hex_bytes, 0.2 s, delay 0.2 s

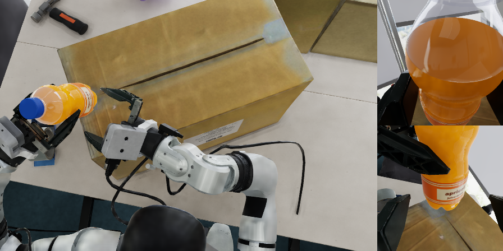R -156 556 188, -85 16 50, 37 -49 79, 81. L -213 536 202, 70 -15 70, 71 17 -68, 58. Camera 919, 0 96 29, 100 0 0

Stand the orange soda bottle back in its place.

8008008008008008000117FB7FA80180B8047FBC86
